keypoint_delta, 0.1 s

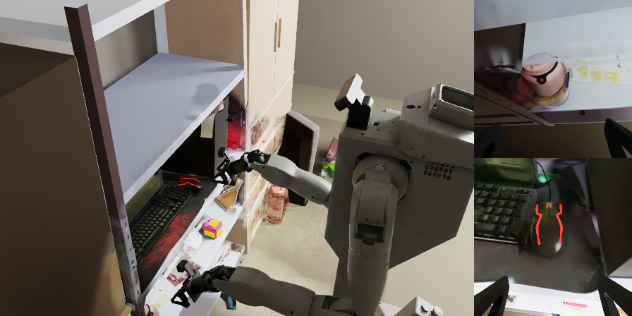R -88 1208 1639, -82 53 23, 27 0 96, 79. L -210 1375 1139, -75 63 21, 39 16 91, 89. Base. Camera 1304, 0 56 83, 100 0 0

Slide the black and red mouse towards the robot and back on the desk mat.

R487501499498500495500501504 B500500500
